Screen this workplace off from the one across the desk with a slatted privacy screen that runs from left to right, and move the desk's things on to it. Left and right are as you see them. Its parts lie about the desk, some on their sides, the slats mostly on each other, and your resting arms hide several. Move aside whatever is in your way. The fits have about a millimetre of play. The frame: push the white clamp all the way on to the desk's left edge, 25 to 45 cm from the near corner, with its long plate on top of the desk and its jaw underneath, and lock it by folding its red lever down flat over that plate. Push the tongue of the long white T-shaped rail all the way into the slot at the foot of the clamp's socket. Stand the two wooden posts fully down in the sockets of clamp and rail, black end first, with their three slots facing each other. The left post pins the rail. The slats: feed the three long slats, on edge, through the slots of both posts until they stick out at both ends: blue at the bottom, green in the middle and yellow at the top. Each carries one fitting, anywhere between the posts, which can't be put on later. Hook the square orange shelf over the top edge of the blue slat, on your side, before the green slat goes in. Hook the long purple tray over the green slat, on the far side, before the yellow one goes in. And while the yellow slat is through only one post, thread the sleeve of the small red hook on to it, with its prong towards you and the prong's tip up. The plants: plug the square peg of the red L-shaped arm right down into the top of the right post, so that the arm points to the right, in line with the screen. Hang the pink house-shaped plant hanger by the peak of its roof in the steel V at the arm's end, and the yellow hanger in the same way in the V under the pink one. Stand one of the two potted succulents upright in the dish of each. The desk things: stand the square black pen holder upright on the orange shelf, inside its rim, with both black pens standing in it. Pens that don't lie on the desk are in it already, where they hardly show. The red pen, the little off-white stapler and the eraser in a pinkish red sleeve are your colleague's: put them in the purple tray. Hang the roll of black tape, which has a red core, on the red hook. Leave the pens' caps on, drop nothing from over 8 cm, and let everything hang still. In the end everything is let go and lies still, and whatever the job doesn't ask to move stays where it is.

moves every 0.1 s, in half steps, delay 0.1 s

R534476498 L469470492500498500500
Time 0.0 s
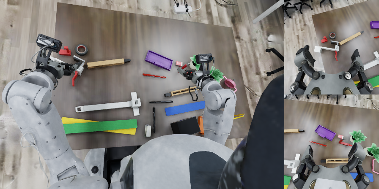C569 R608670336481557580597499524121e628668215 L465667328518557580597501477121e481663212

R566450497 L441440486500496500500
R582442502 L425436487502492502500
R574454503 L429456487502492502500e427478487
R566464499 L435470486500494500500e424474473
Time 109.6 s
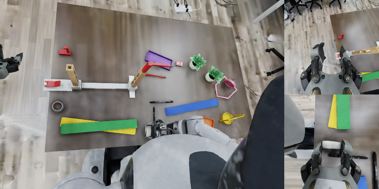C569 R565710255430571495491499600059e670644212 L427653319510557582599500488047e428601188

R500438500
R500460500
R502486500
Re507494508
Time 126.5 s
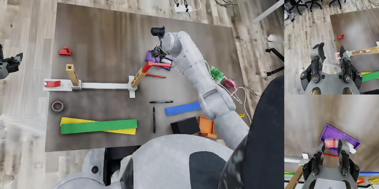C569 R576705364495597524598500522043e616637279 L427653319510557582599500488047e428601188

R486510501500496500490
R490504501
R492500501
R494498500
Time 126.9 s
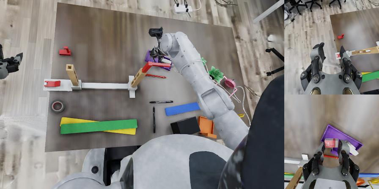C569 R575706364495597524597499523043e614636280 L427653319510557582599500488047e428601188

R494498500
R494498500
R494498500
R494498500
R494498500
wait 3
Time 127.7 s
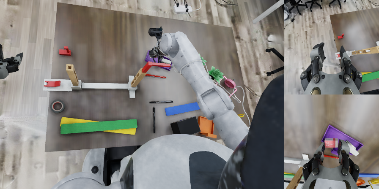C569 R574706365495597524597500523043e613636279 L427653319510557582599500488047e428601188

hold
R500510500
R500516500
R502520498500500502490
R500518496
R502514496
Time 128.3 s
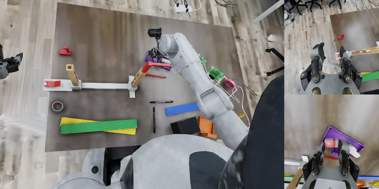C569 R574709365494597525597500524043e613637279 L427653319510557582599500488047e428601188

R504512498
R502514498
R500516498
R500510498
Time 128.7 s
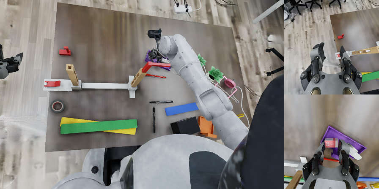C569 R574711365494597525597500523043e613637279 L427653319510557582599500488047e428601188

R500504498
hold
hold
R500502498500500500522
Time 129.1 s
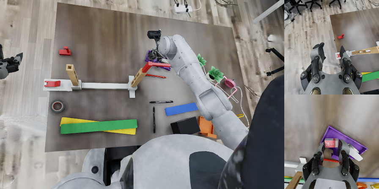C569 R574711365494597525597500523043e612637279 L427653319510557582599500488047e428601188

R500502498500500500522
R502500500500500500519
hold
hold
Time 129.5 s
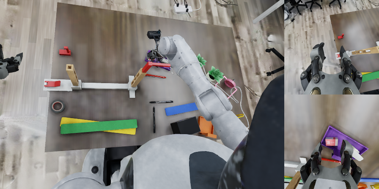C569 R574711364494597525597500524063e613638279 L427653319510557582599500488047e428601188

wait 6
R501476492
R503452486
R503452482502482500500
R504466476502466500500
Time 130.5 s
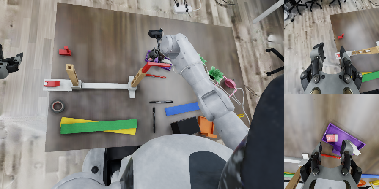C569 R574704362492597524596501528063e618639278 L427653319510557582599500488047e428601188

R506480470502462498500
R506484472502462498500
R504492470500460500476
R506498472500462500476e542490499
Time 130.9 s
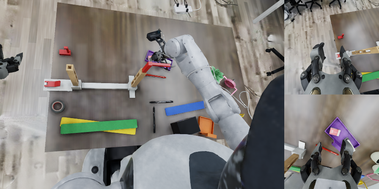C569 R574700356485596522583500555055e626640276 L427653319510557582599500488047e428601188

R506502472500462498485e540486501
R510500477502462496500
R506500476500462498500
R504502474500462500500
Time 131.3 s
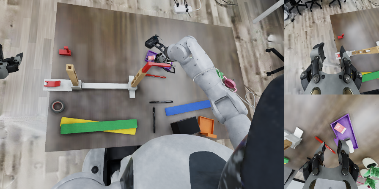C569 R574700349480597516562500579040e634638276 L427653319510557582599500488047e428601188

R504504474500462500500
R502506472500462500500e528484502
R502510472500462500500e528480504
R508508475502462498500
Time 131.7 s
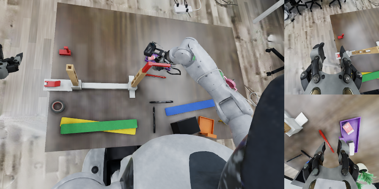C569 R574701344476597510540501592040e638637275 L427653319510557582599500488047e428601188

R506510476502462498500
R502510476500466500500
R501508484500478500500
R501508490500486500500
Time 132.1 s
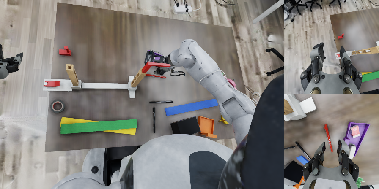C569 R574703339475597504518500598040e640635275 L427653319510557582599500488047e428601188

R499510492500486500500e507484508
R501512492500488498500e509482509
R508512493502488498500
R503512492500486500500
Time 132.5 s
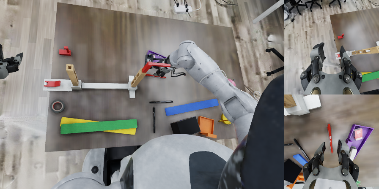C569 R574705338474597502508500600040e641634276 L427653319510557582599500488047e428601188

R503512492500488498500
R502508496
R496502498
R496500498
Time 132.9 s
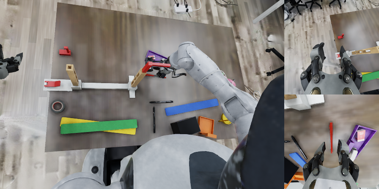C569 R575707337475597501503499600040e641634276 L427653319510557582599500488047e428601188

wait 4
R494522498
R488540497
R490548495
R490542497
R492526497
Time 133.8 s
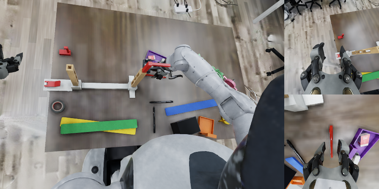C569 R573714337475597502503499600040e639636276 L427653319510557582599500488047e428601188

R494516496
R498506498500500502460
R500504498500500500460e504492504
R502502500500500500474e502490506
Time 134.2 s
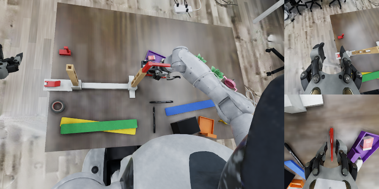C569 R572716336474597501503500600009e638636276 L427653319510557582599500488047e428601188

R504500502500500500492
R506500502500502500492
R504500502500502500492
R502486500
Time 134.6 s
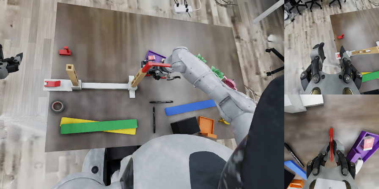C569 R572715336475597501503500600009e639635276 L427653319510557582599500488047e428601188

R502472500
R502452504
R502440506
R500458506
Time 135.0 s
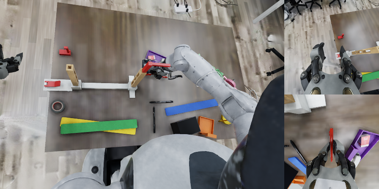C569 R572707336474597501503500600009e640633277 L427653319510557582599500488047e428601188

R502484506
R504500502
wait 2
R512470529506506502492
R520438559512514505492
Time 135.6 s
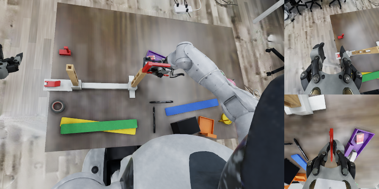C569 R573702339474596504506497600009e642631277 L427653319510557582599500488047e428601188

R523444577519518507492
R523472577519518507492
R525490570517518507492
R517494543510510505492
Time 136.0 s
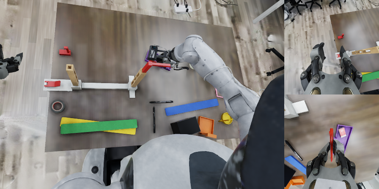C569 R577696353470594519518486597009e643629278 L427653319510557582599500488047e428601188

R515502543510510505492
R518508555512514505492
R520510553512514505492
R511508541510510505492
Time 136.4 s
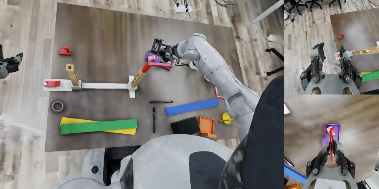C569 R580697362469591529525479594009e642630278 L427653319510557582599500488047e428601188

R506506524504506502492
R503514514502504502492
R501518514
R505520512502504500492
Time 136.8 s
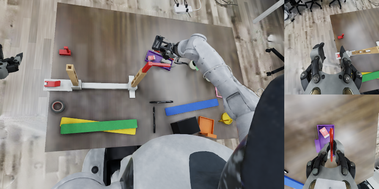C569 R582700367469589533529476593009e641630278 L427653319510557582599500488047e428601188

R501518508
R498516506502502502492
R500514506
R502516506
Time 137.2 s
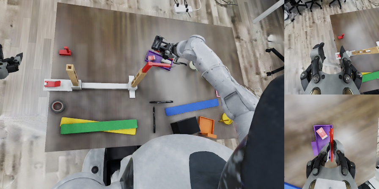C569 R582702369469589535531475592009e639631278 L427653319510557582599500488047e428601188

R500514506502502500492
R500510504
R498506500
hold
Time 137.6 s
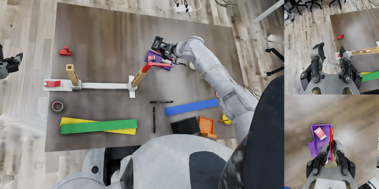C569 R582704370469588536532474591009e638631278 L427653319510557582599500488047e428601188

hold
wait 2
R500510500
R500516500
R500518498
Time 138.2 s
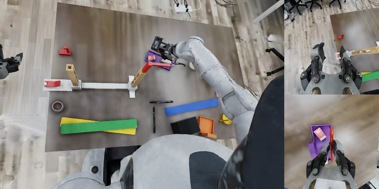C569 R582706370469588536532474591009e638632279 L427653319510557582599500488047e428601188

R498516500
R500510500
R500510498
R500512500
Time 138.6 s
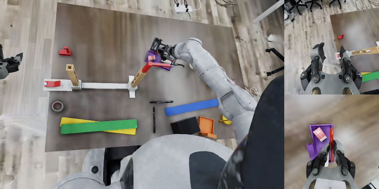C569 R582708370469588536532474591009e637632279 L427653319510557582599500488047e428601188

R500514500
R500508498
hold
hold
